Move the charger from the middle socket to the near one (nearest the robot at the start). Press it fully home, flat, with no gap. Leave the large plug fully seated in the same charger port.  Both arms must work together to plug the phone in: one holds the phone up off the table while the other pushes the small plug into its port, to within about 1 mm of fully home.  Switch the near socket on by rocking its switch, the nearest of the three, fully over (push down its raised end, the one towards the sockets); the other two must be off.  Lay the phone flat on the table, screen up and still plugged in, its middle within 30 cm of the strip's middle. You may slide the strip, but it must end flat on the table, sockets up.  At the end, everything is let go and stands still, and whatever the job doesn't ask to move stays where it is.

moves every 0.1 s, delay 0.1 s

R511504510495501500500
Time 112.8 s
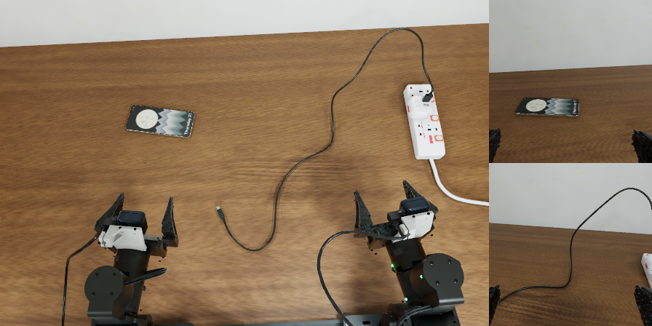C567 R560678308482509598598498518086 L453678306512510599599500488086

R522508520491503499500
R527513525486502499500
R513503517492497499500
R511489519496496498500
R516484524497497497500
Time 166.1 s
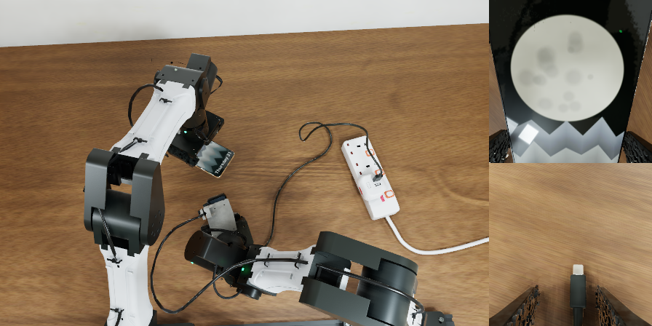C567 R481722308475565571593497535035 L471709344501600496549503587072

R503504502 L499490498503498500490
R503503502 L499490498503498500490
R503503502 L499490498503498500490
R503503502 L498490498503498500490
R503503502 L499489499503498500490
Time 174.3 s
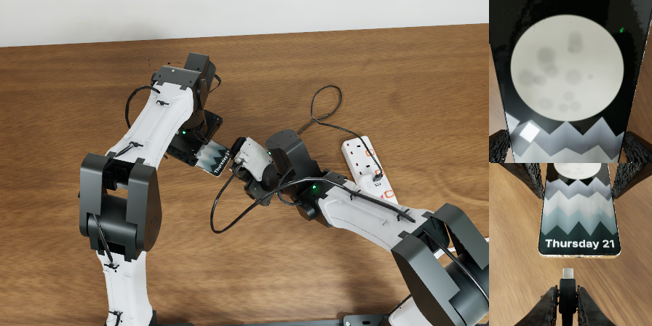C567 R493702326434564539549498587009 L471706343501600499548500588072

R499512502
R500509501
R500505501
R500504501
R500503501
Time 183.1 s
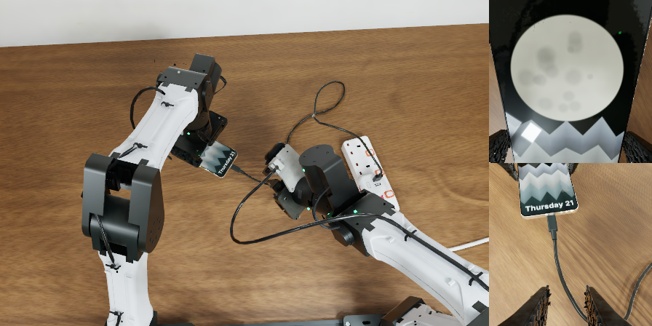C567 R513693319448568552568495573019 L474707343501600500550500586072

R545510479500520493493 L518503506500518500490
R546510479500520493493 L520504508500520500490
R544511479500519493495 L519507509500520500490
R544510479501520493494 L519512507499520500490
R546511478501521493495 L519514506498520501490
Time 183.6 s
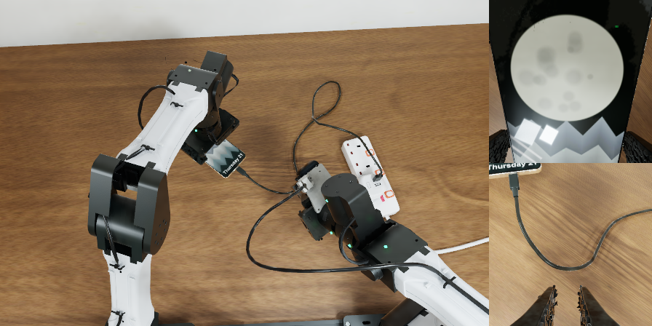C567 R528693311465571562581490558010 L479705344502600501566497575072

R545510480501520493500 L519513507498520501490
R547510484502521493494 L520513508498520501490
R549512486502521493494 L520513508499521501490
R547514487501519493500 L519513507499520501490
R547514494501514495500 L518513506498520501490
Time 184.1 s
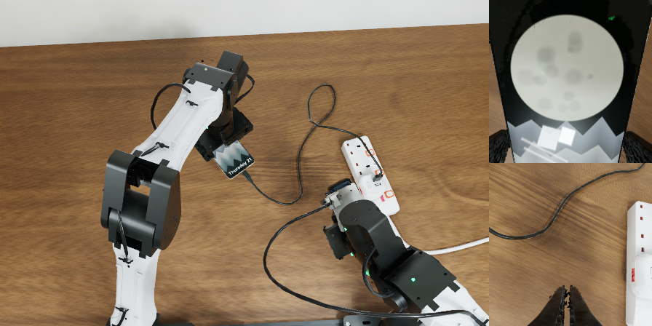C567 R543694303483572568590483540000 L486706345502600501580498560072

R551516501500510496500 L518513507498520501490
R550520500499504496500 L519514507499520501490
R540523502497497496500 L520514507499521501490
R532526506497492497500 L521514506498523501490
R520524506497490498500 L518514506498520501490
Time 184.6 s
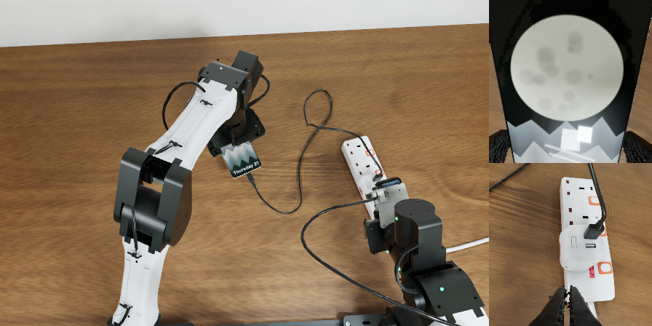C567 R565695307499569573596480520000 L492707346502600500591498541072

R512528507495489498500 L517515506499522501490
R508527510496490499500 L517516506499523501490
R505524506496493500500 L514515505499519501490
R503524503496494500500 L515517505498517501490
R503521505497496501500 L514518505498514501490
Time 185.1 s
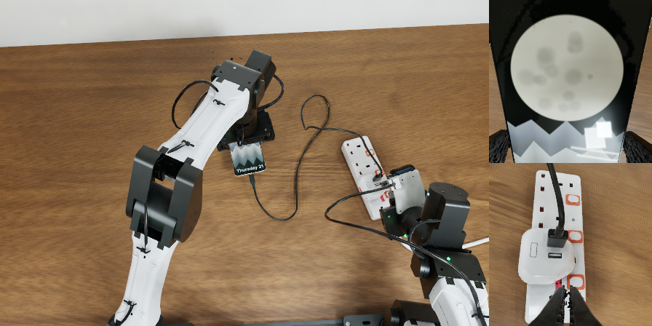C567 R573701314496570571594479526000 L498709347502600500598498520072

R505521505497497501500 L515519505499512501490
R504519502496498501500 L513518503498510501490
R501513498497498500500 L511518503499508501490
R499509496 L509519504499506501490
R499505496 L506521502498504501490
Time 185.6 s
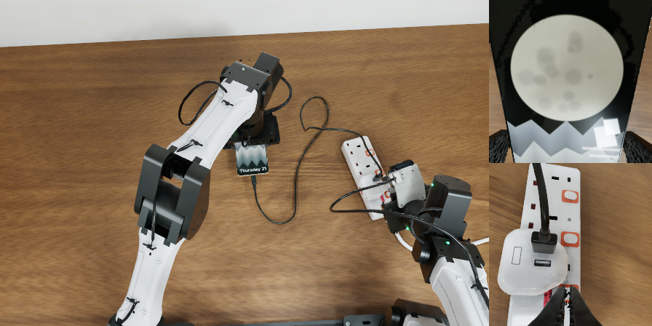C567 R575706317493572569593480530000 L501711348502600499599498510072

R499505496 L506524503498504501490
R499505496 L506525502498504501490
R499505496 L505526501498504501490
R499505496 L504523499498503501490
R499505496 L503522496497503502490
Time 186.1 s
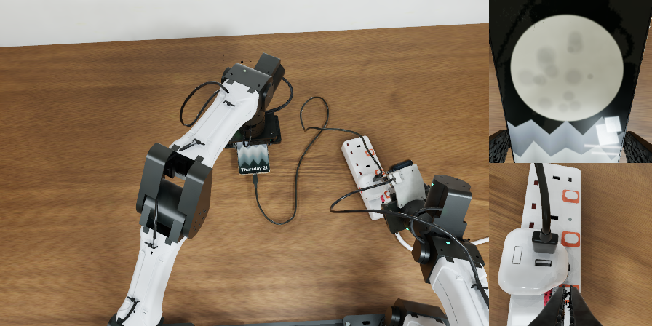C567 R575706317493572569593480530000 L502713349503600501600497509072

R499505496 L502521495496503503490
R499505496 L502519497497503502490
R499505496 L503518497497503502490
R499504497 L503519497497503502490
R500502498 L502519497497503502490
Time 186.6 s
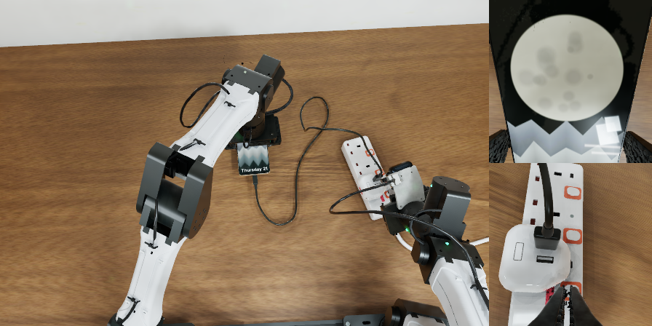C567 R575707316493572569593480530000 L502714349503600501600497509072

L502518497497503502490
L502518497496503502490
L502519497496503502490
L503518497497503502490
L503518498497503502490
L503518497497503502490
L502518497497503502490
L503518497497503502490
L502518497497503502490
L502518497497503502490
L502518497497503502490
L502518497497503502490
L502518497497503502490
L502517497497502502490
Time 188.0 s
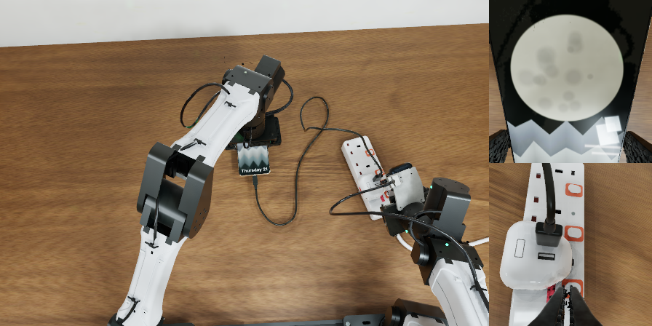C567 R575707316493572569593480530000 L502715349502600500600498508072

L501512498498502501490
L501505500
hold
hold
hold
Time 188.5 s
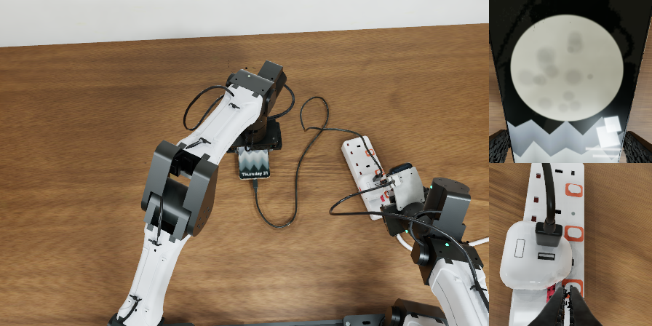C567 R575707316493572569593480530000 L503719348501600498600499506072

R501506503497501501500 L500504500
R502510505494501502500 L500507500
R502511504493501502500 L500507499
R502506507495501501500 L499506499
R503500511497500501500 L500507499
R503498513497501501500 L499508498
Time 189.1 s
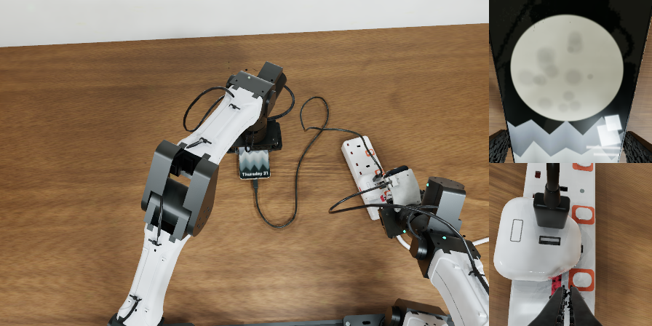C567 R574713315492578562594485532000 L503720349502600499600498506072

R504496515498501501500 L499508498
R503493514 L499507498
R503492512 L499508499
R503491511 L499510499
R502491510 L499509498
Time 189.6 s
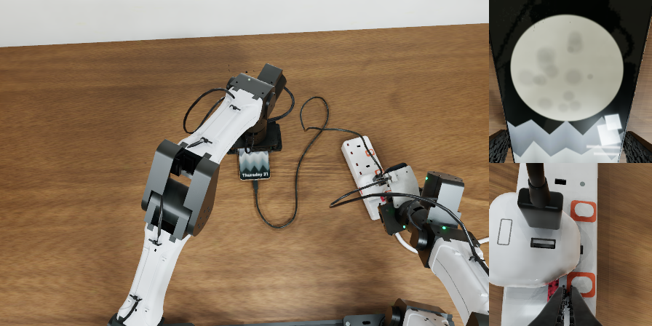C567 R575715316491581558594487532000 L503721349502600499600498506072

R502491510 L499507497
R502491510 L499505498
R502491510 L499504499
R502491510 L500503499
R502491510 L499503499
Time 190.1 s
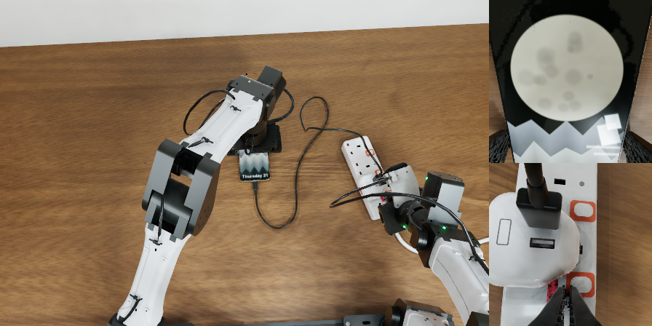C567 R575715316491581559594487532000 L503723348502600499600499506072

R502493508 L499503499
R501497504 L499503499
L499503499
L499503499
L499503499
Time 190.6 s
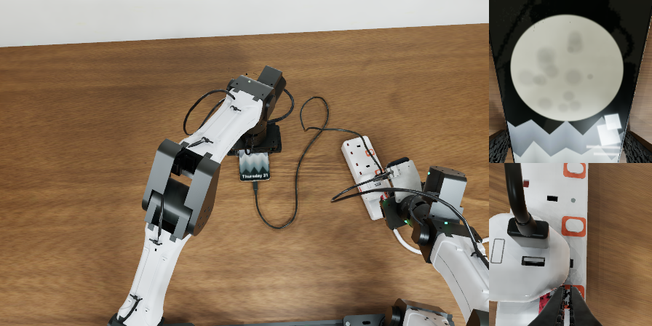C567 R576713318491580560594486532000 L503723348502600499600499506072

L499503499
L499503499
L500503499
L500503499
L500503499
L500503499
L500503499
L500503499
L500503499
L499503499
L500503499
L499503499
L499503499
L499502499
L499502499
R500503500499500500500 L500501499499500500515
R500505500497500500500 L500500500500500500515
R500511495495500500500 L500499500500500500513
R501515490494501500500 L501496501
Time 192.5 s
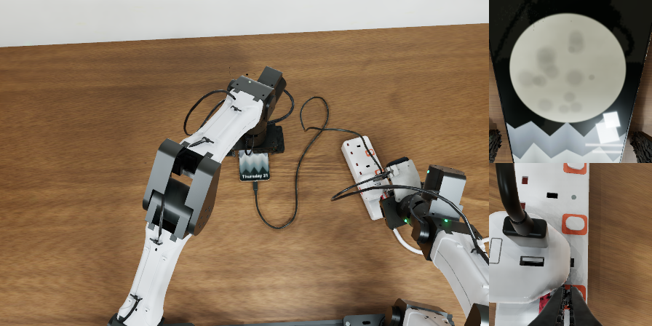C567 R575714318491581558594488532000 L503723348501600498600499506085

R501519485493501499500 L501489501501500499500
R501524480490501499500 L502481502
R501523480491501499500 L502473503
R501522481491501499500 L503464506504500498500
R500522481491501499500 L505456509505500497500
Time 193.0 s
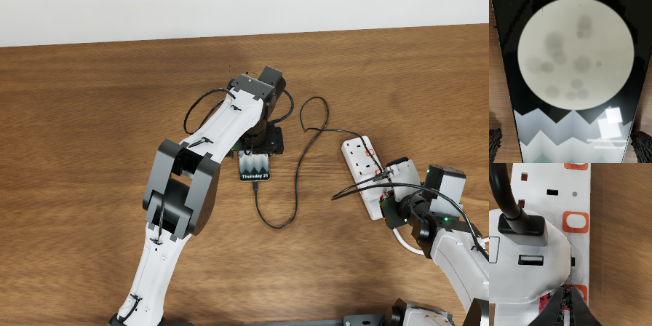C567 R575715318490582557594489532000 L502722347500600496600501506085

R501522481491501498500 L505449509505500497500
R501504491496501499500 L506441511507500497500
R501486502501500499500 L505440510507500497500
R504479499502500498517 L505455508506500497500
R507474498504500498517 L505472508506500497500
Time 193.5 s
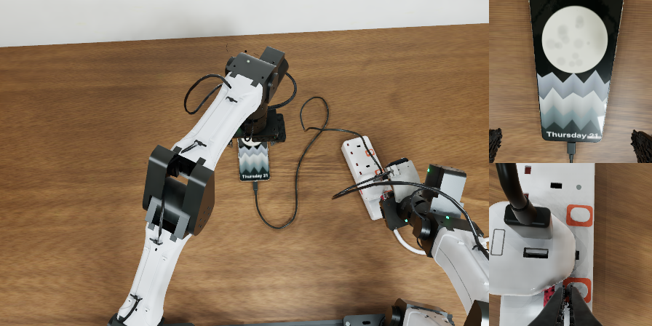C567 R575714317490583554594491532002 L502706348500600496600500506085

R508475496505500498528 L503485504504500498500
R506480496504498498518 L502488502503500498500
R504484496503497498509 L502488502503500498500
R502488499503497498500 L502488501
R502488499504497498518 L501488501
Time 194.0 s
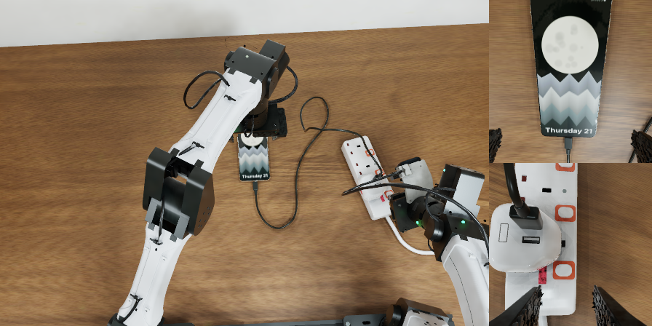C567 R578707314491583556595490530031 L503704349501600498600499506085

R502489498503498499518 L501488501
R502488498503498499510 L501488501
R502487499503497499500 L501488501
R502488498503497498500 L501488501
R501490499503497498500 L501488501
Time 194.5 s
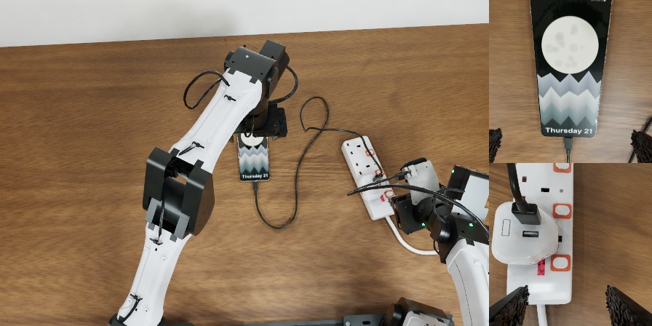C567 R579704313491582556595490529048 L503704349501600498600499506085

R500492501503497498500 L501488501
R499494502503498499500 L501488501
R499495501502498499500 L501488501
R499496501502498499500 L501488501
R500496501502498498500 L501488501
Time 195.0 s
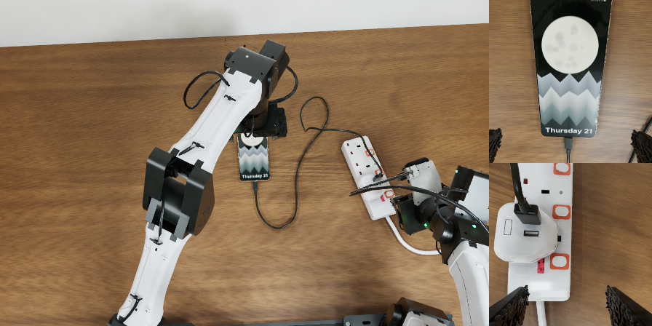C567 R580703313491582556595490530048 L503704349501600498600499506085

R500496501502498498500 L501488501
R500496501502498498500 L501488501
R500496501502498499500 L501488501
R500496502502498499500 L501488501
R499496501502498499500 L501489501
R499496501502498498500 L501488501
R499496501502498498500 L501488501
R499497501 L501488501
R499497501 L501488501
R499497501 L501488501
R499497501 L501489501
R499496501 L501489501
R499497501 L501489501
L501489501
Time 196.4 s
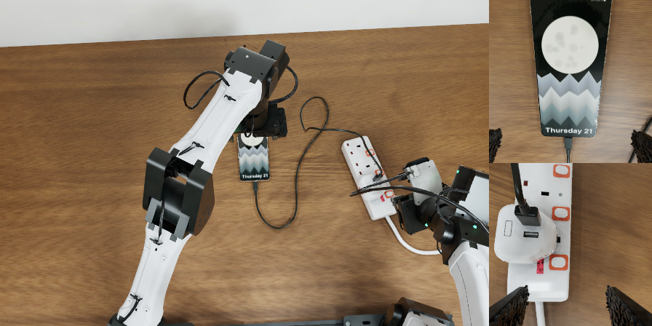C567 R580702313491582557595489531048 L503704349501600498600499506085

L501489501
L501489501
L501489501
L501489501
L501489501
L501489501
L501489501
L501489501
L501490501
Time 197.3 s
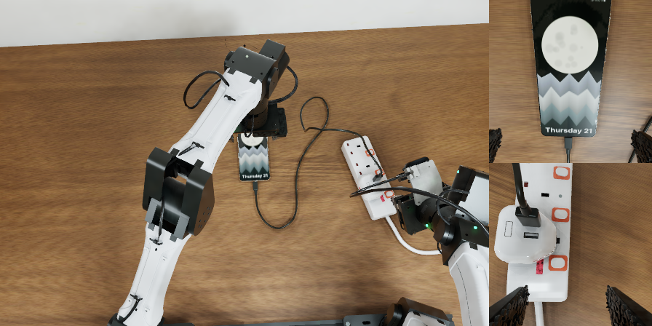C567 R580702313491581558594488531048 L503703349501600498600499506085

L501492501
L501496500
hold
hold
hold
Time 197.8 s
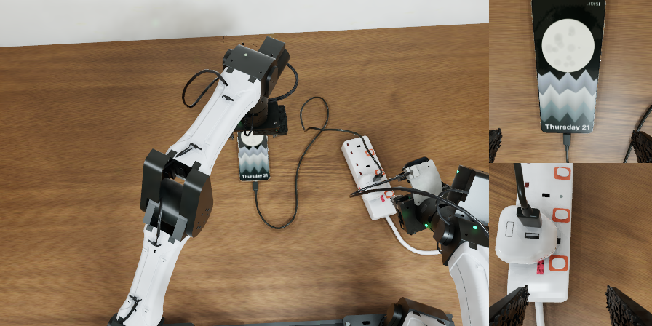C567 R580702313491581558594488531048 L503701349502600500600498506085

hold
hold
hold
hold
hold
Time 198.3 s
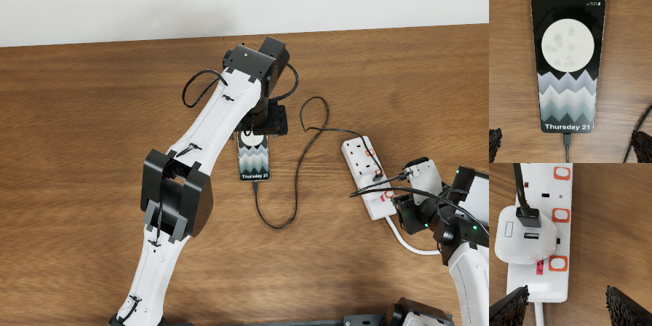C567 R580702313491581558594488531048 L503701349502600500600498506085

done
